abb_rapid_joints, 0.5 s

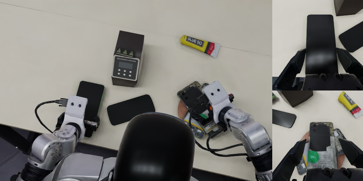R joints -28 -51 17 -29 50 65 10, 292 -95 52, 48 53 -70, 74 -68 0, 82. L joints 26 37 24 -53 -74 66 32, 183 227 25, 66 1 -75, 1 -100 0, 76. Camera -68 12 955, 36 9 -93, 23 -97 0
T_ROB_R: MoveAbsJ [-27.6,-50.7,16.7,-28.8,49.9,64.6,10.4], vmax, fine, tool0;
T_ROB_R: g_MoveTo 81.6;
T_ROB_L: MoveAbsJ [26.2,36.8,24.2,-52.5,-74.3,65.9,32.1], vmax, fine, tool0;
T_ROB_L: g_MoveTo 76.0;

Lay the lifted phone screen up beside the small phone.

T_ROB_R: MoveAbsJ [-27.9,-49.6,16.5,-29.4,50.5,67.0,9.0], vmax, fine, tool0;
T_ROB_R: g_MoveTo 82.6;
T_ROB_L: MoveAbsJ [26.9,35.7,21.0,-51.6,-68.4,63.8,29.3], vmax, fine, tool0;
T_ROB_L: g_MoveTo 35.5;
